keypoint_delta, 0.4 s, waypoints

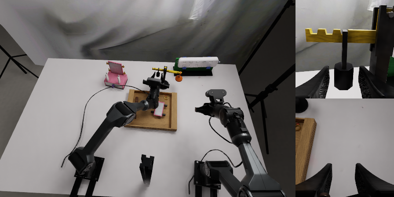R 293 716 375, -1 81 59, 100 1 1, 30. L 67 830 663, 22 -5 98, 98 0 -22, 38. Camera 930, 0 86 51, 100 0 0

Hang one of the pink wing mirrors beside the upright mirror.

R490504512451507482533504500 L490503465505500500496500502
